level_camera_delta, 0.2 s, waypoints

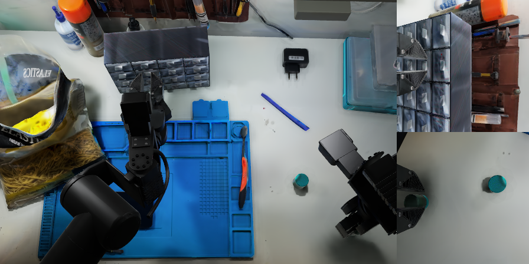R 274 797 69, 7 99 -13, 87 0 49, 25. L -130 767 359, -7 38 92, 100 1 8, 20. Camera 867, -3 95 30, 100 3 0

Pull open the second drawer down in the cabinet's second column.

R500500500500500500492 L501500493500500500489
